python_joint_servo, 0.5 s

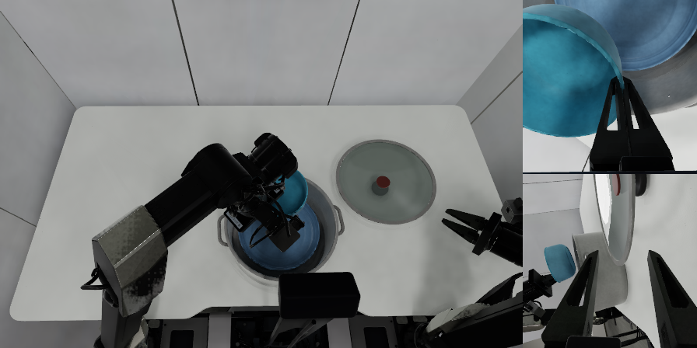R joints -50 106 -50 54 70 -23, 245 -381 93, 64 68 -34, -22 -26 -94, 41. L joints -51 115 -121 77 0 89, 243 42 163, 19 -23 -95, -62 73 -30, 4. Camera 6 53 764, 47 -2 -88, -1 -100 1
right.servo_j([-0.874, 1.849, -0.866, 0.935, 1.214, -0.397])
right.gripper.move(0.041)
left.servo_j([-0.889, 2.010, -2.107, 1.345, 0.006, 1.560])
left.gripper.move(0.004)

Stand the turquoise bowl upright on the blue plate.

right.servo_j([-0.886, 1.850, -0.856, 0.920, 1.225, -0.376])
right.gripper.move(0.042)
left.servo_j([-0.908, 2.019, -2.102, 1.321, 0.008, 1.559])
left.gripper.move(0.000)
